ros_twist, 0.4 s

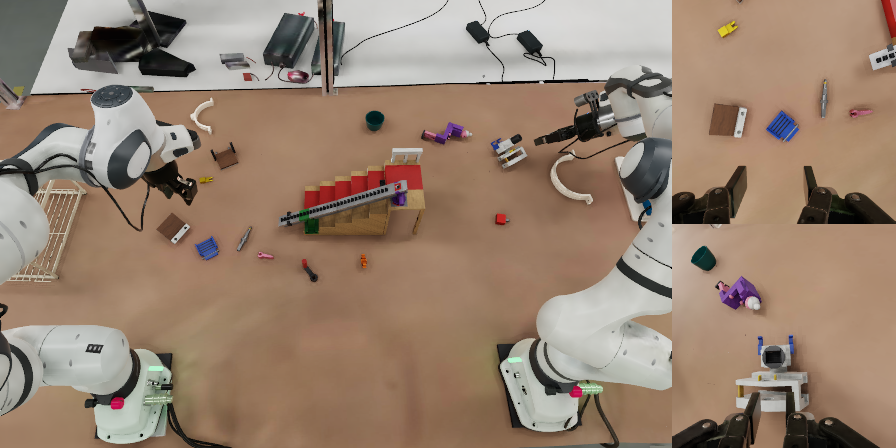R 661 -654 104, 21 65 -73, 55 -69 -46, 25. L 386 372 279, -1 -2 -100, -35 -94 2, 51. Camera -157 -10 1206, 44 0 -90, -2 -100 -1

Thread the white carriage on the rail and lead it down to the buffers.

right_twist: {linear: {x: 0.010, y: 0.019, z: -0.029}, angular: {x: 0.00, y: -0.01, z: 0.00}}
right_gripper: {position: 0.024}
left_twist: {linear: {x: 0.000, y: 0.001, z: 0.001}, angular: {x: 0.00, y: 0.00, z: 0.00}}
left_gripper: {position: 0.052}
